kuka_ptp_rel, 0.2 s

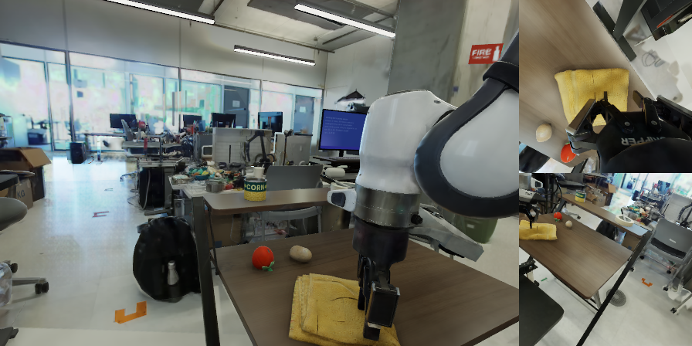R joints 11 38 8 -124 -15 161 -22, 507 194 43, -1 1 -100, -80 60 2, 60. Camera 252 505 335, 90 -39 -18, -38 -92 6

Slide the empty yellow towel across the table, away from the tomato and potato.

PTP_REL {A1 0.00, A2 -0.07, A3 0.03, A4 0.00, A5 -0.01, A6 -0.08, A7 0.04}
GRIP(56.3)
